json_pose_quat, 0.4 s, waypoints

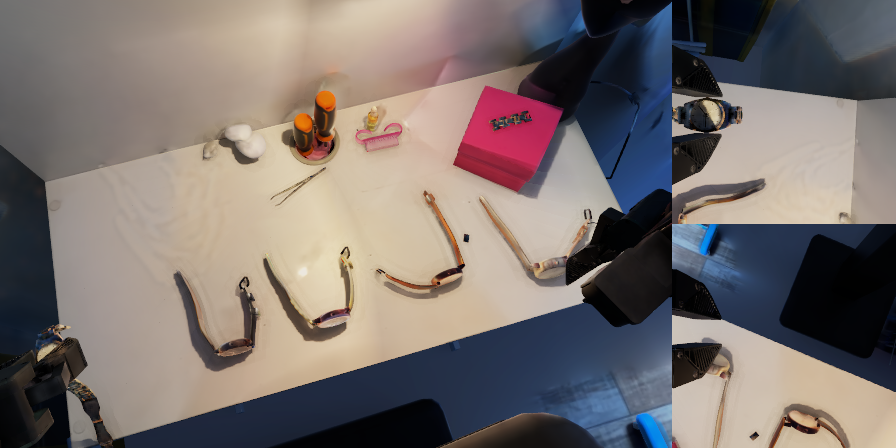R 224 -310 89, -4 10 -99, 93 38 0, 22. L 291 278 147, 43 4 -90, 6 -100 -1, 33. Camera 163 13 698, 33 -9 -94, -27 -96 0
{"right": {"position": [0.224, -0.310, 0.089], "rotation": [0.043, -0.558, -0.828, -0.030], "gripper": 0.022}, "left": {"position": [0.291, 0.278, 0.147], "rotation": [0.011, -0.974, -0.029, -0.223], "gripper": 0.033}}

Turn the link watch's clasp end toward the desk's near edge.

{"right": {"rotation": [0.043, -0.557, -0.829, -0.030], "gripper": 0.021}, "left": {"position": [0.435, 0.284, 0.075], "rotation": [0.013, -0.941, -0.027, -0.336], "gripper": 0.021}}
